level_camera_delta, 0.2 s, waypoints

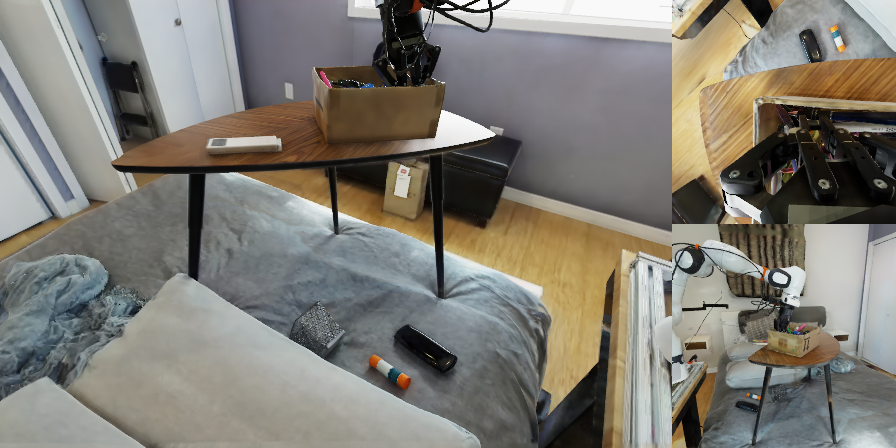R 156 185 680, 24 95 -20, -95 19 -25, 14. Camera 259, 1 59 80, 100 -1 0

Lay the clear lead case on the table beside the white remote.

R499499500499499500486
